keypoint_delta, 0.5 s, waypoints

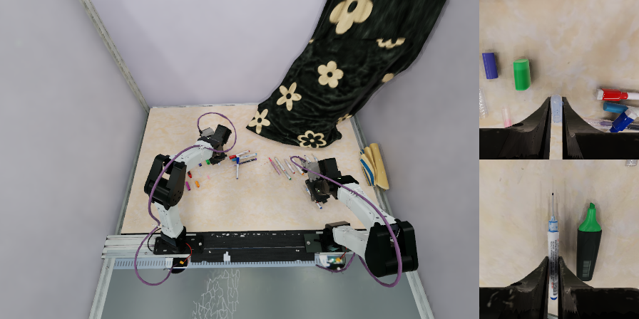R 290 934 346, -18 93 31, 90 3 43, 10. L -140 924 538, -20 86 47, 89 -5 46, 12. Camera 963, -3 87 50, 100 3 0

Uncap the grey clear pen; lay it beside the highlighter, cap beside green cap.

R502524506512500506494499497 L497529495477502487498498499
